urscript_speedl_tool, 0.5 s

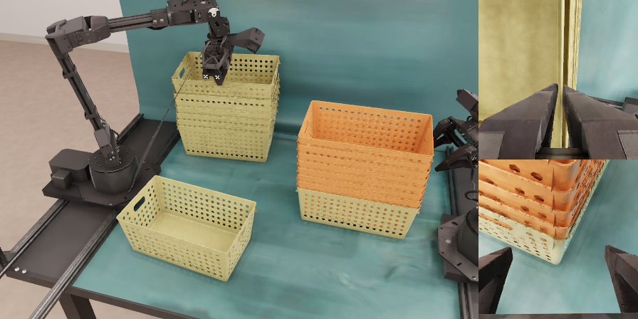R 453 665 869, -84 54 -11, -13 0 99, 68. L -68 537 1064, 4 99 16, -20 16 -97, 2. Camera 807, -2 60 80, 100 4 0

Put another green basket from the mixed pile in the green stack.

speedl(in_tool([-0.007, -0.012, 0.016, 0.01, 0.02, -0.02]), a=5) # right
rq_move(4) # right
speedl(in_tool([-0.001, 0.004, 0.031, 0.00, 0.00, 0.00]), a=5) # left
rq_move(255) # left
